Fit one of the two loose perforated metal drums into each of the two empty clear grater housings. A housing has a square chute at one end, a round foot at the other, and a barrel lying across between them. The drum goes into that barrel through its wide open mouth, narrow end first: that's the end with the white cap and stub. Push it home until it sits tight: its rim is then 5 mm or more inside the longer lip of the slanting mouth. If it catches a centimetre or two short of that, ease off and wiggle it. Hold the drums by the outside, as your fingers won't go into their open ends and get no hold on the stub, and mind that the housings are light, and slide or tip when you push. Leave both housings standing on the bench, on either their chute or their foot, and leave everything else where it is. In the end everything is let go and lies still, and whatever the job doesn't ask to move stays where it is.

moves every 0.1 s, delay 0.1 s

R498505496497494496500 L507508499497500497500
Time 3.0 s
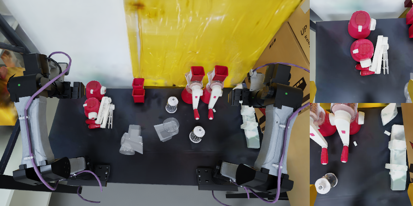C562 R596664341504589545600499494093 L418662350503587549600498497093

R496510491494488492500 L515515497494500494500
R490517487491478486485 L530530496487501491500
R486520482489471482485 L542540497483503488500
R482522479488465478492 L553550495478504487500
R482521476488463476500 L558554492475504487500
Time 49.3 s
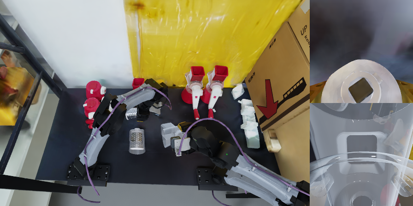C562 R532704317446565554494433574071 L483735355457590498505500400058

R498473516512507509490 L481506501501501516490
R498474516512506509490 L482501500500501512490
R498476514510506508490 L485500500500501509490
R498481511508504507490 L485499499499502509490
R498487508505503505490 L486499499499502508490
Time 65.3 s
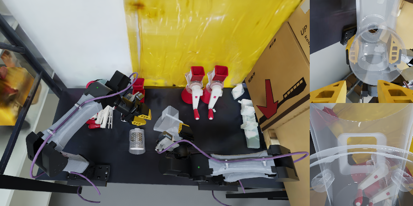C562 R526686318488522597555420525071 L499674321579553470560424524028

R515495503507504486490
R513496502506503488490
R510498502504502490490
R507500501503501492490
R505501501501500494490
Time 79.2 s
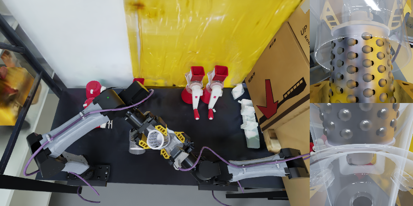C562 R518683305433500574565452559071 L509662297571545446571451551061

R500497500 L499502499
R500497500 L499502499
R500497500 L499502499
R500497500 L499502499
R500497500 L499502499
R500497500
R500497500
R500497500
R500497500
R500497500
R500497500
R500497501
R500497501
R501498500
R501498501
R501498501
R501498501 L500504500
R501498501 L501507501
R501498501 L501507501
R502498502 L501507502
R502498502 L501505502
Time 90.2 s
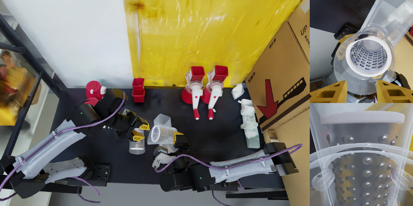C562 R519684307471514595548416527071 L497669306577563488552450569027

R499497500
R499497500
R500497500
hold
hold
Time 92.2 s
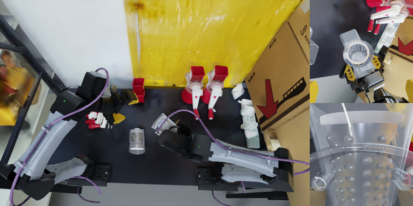C562 R524700319481581555564468570071 L482665330570569519559430540092

R506544497461505505490 L497509505500498505500
R507542499468504505490 L497509505500498504500
R506539493476500503490 L497509505500498504500
R505539487482497501490 L498508505500499503500
R502534483487494500490 L499507503499499503500
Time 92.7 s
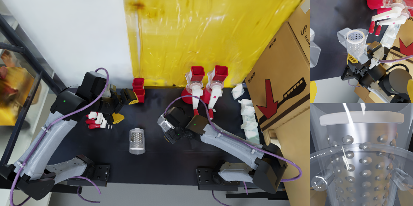C562 R530712323484594529576493565071 L481665330568570520560431540092

R499528483490493500490 L500506502
R496519488493493501490 L500504501
R496515490494494501490 L500502499
R497514490495494501490 L500502498
R498515490494494501490 L501502498
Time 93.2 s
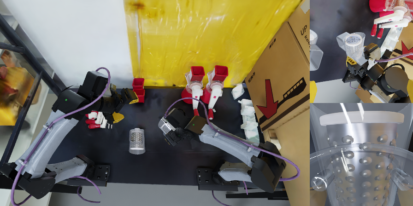C562 R530716322484595525575496566071 L481667331566572521561432540092

R498515490494494500490 L501501498
R498514490494494500490 L500502499
R498515492496495501490
R497514495498496502490
R497509498499498502523
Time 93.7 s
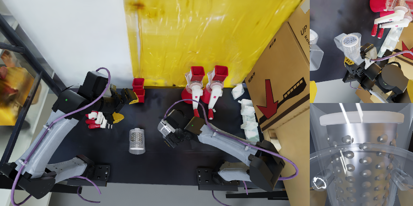C562 R530720319482596520572499569071 L481667331566572520561432541092

R496504500500499502523
R498503499499499500520
R501504497
R503505496
R503504496
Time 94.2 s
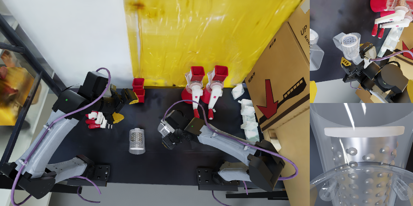C562 R528720320480595522572499570092 L481667331566572520561432541092

R503504496
R503503496
R503503497
R503502497
R503502497
R503502497
R503502498
R503502498
R502501499
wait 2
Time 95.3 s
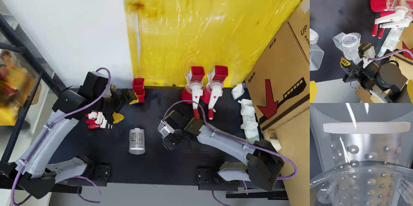C562 R528721320480596520571500570092 L481667331566572520561432541092

hold
hold
R507493494499500498500
R513486488497500496500
R517472485497500496500
R516456486499500498500
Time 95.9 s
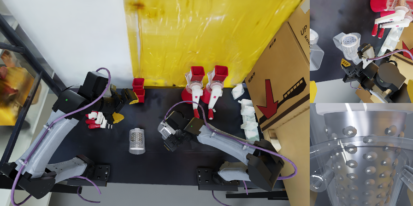C562 R533721316487598515571499570092 L481667331566572520561432541092

R509440491
R505435493503500503500
R501439497503500504500
R499444499504501504500
R497456501504501504500
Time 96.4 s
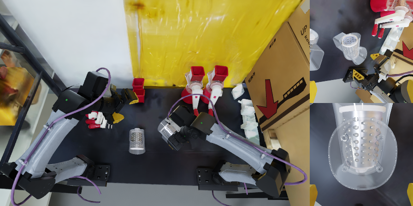C562 R533701315484597517571499571092 L481667331566572520561432541092

R497466503503501504500
R498478502503501503500
R499484501502501502500
R498488502502501503500
R497488502503501503500
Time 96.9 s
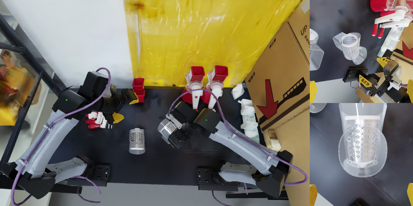C562 R533696315483597518571499571092 L481667331566572520561432541092

R496487503503501503500
R496487503503501504500
R497489503503501503500
R498493502502501502500
R499495501
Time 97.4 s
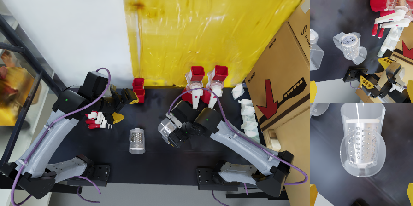C562 R532693316482596519571500571092 L481667331566572520561432541092

R499496501
R500498500
hold
hold
hold
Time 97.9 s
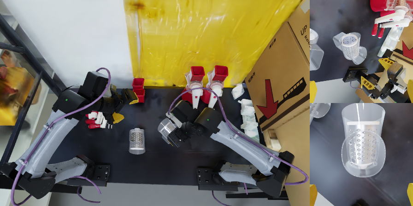C562 R532692316480596520571500570092 L481667331566572520561432541092

hold
hold
hold
hold
hold
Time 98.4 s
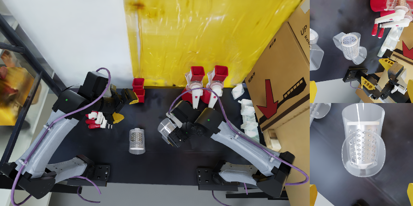C562 R532692316480596520571500570092 L481667331566572520561432541092

hold
hold
hold
hold
hold
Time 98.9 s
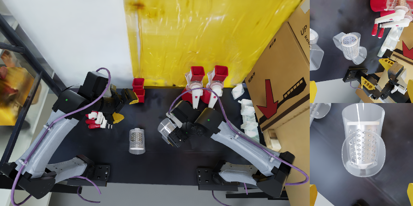C562 R532692316480596520571500570092 L481667331566572520561432541092

hold
hold
hold
hold
hold
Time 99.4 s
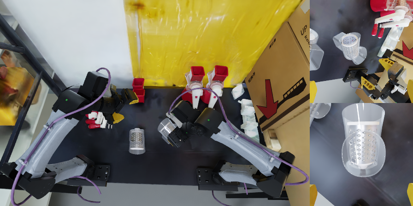C562 R532692316480596520571500570092 L481667331566572520561432541092

done
